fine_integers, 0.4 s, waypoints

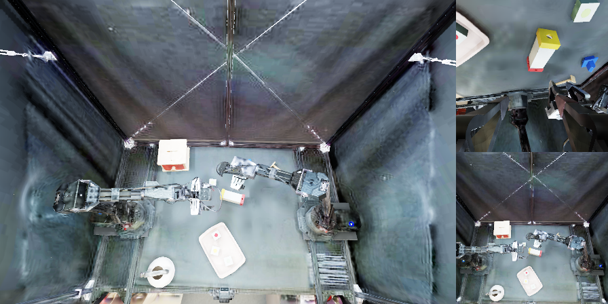R 166 -92 103, -9 -25 -96, -92 40 -2, 53. L 64 66 182, 10 -71 -70, 99 2 12, 61. Camera -175 8 1144, 44 -1 -90, 1 -100 2
16615,-9211,10292,15959,-24394,2358,5332,6379,6599,18239,17428,16924,-6013,6060

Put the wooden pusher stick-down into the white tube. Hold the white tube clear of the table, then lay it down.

26941,-22111,9676,13882,-26852,1076,5405,9094,583,14566,21346,18517,-2406,6060
